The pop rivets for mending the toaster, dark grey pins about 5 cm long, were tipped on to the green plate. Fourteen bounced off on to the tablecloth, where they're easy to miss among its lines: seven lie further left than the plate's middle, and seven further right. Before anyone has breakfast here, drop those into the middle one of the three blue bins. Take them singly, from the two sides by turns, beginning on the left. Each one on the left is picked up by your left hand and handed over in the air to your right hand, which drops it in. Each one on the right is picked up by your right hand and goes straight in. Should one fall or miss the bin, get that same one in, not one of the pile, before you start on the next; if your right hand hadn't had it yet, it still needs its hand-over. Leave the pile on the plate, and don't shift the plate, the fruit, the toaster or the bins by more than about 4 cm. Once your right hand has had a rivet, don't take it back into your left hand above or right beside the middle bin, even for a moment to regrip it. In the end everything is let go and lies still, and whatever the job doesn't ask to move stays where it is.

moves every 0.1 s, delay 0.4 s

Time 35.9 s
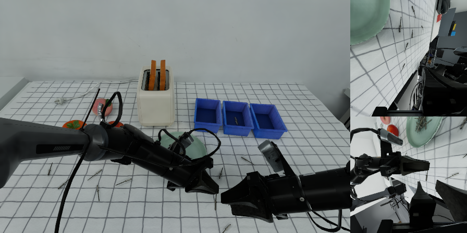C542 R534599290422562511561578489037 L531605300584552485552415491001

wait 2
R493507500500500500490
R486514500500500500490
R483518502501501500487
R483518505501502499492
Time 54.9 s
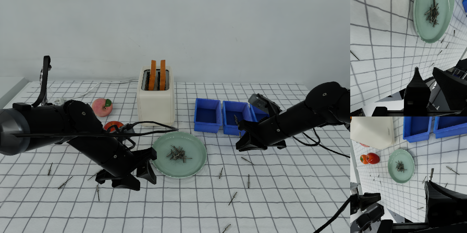C542 R553604338458588522590543501001 L485609305543590499589457516038

R527525565506497477500 L458528502497489520500
R523531555505498480500 L472525502498492514500
R514528535503498486500 L485516504500495508500
R508521522502498491500 L492510505501497504500
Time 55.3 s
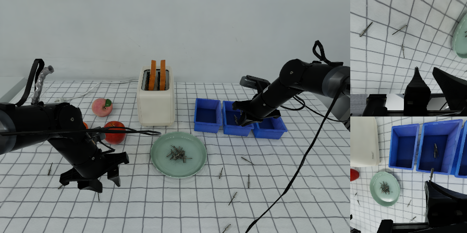C542 R563609364481594529598519504001 L463616306513599499594488531038

R504509512502498495500 L495506504501498503500
R502499509503498497500 L496505504
R501495506503498498500 L496505503
R501493506503499498500 L497505503
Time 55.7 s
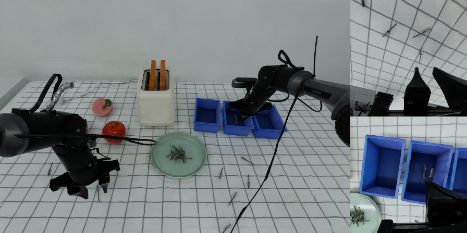C542 R568621377496595530600502506001 L457621305502600496593499537038

R501494505503499498500 L498504503
R501494505502498498500 L498503501
R501495504
R501496502
